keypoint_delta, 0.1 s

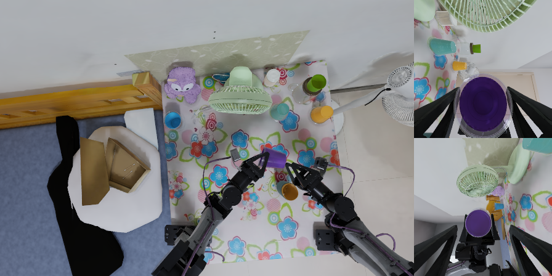R 233 848 -36, -72 4 69, 2 100 -4, 83. L 136 839 -1, 68 3 74, 3 -100 2, 77. Camera 1057, -7 99 7, 100 7 0

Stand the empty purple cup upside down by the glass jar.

R502496496502489500499498505 L500503502498500499502491500
